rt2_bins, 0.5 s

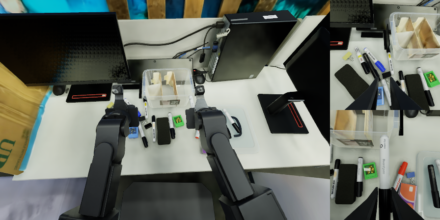R 493 -94 149, 56 5 -83, 11 -99 2, 21. L 501 157 179, 77 -3 -64, 1 -100 6, 18. Base. Camera 220 22 653, 50 0 -86, 1 -100 0

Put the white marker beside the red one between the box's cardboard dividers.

0 168 161 137 128 130 122 213 112 106 99 124 152 128 209 128 128 128
